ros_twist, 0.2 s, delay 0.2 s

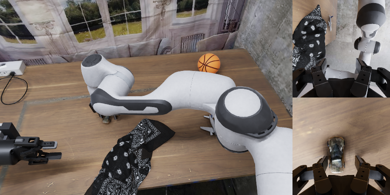R 615 92 29, -1 -2 -100, -27 -96 2, 56. L 391 236 204, -4 -99 -12, 7 -13 99, 60. Camera 106 -13 791, 61 -8 -79, -13 -99 0

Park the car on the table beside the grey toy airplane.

right_twist: {linear: {x: -0.002, y: 0.000, z: 0.000}, angular: {x: -0.01, y: 0.01, z: 0.00}}
right_gripper: {position: 0.056}
left_twist: {linear: {x: 0.000, y: 0.000, z: 0.000}, angular: {x: 0.00, y: 0.00, z: 0.00}}
left_gripper: {position: 0.060}
